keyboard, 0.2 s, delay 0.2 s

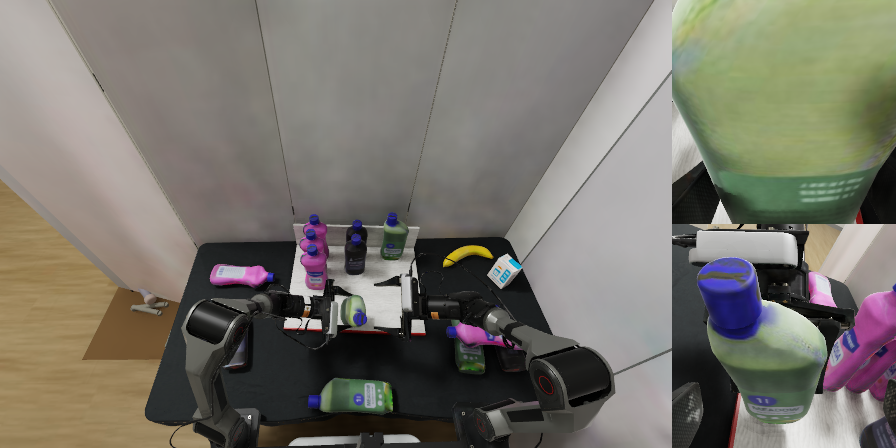R 98 771 370, -90 38 21, 3 -41 91, 99. L 27 855 398, 87 47 13, -6 37 -93, 78. Camera 975, -1 76 65, 100 2 0

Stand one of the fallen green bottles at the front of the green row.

L> r1 x40
